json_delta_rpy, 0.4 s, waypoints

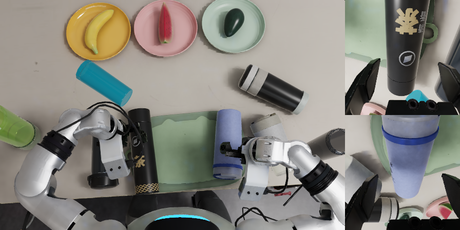R 214 -150 113, 18 18 -97, 9 98 20, 82. L 241 122 92, -5 -30 -95, -11 95 -29, 78. Camera 76 16 939, 27 0 -96, -1 -100 0

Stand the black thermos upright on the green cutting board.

{"right": {"rotation": {"roll": -0.1, "pitch": 0.1, "yaw": 0.1}, "grip": 1.00}, "left": {"position": {"x": -1.7, "y": -20.8, "z": -65.1}, "rotation": {"roll": -0.2, "pitch": 0.1, "yaw": -0.2}, "grip": 0.93}}
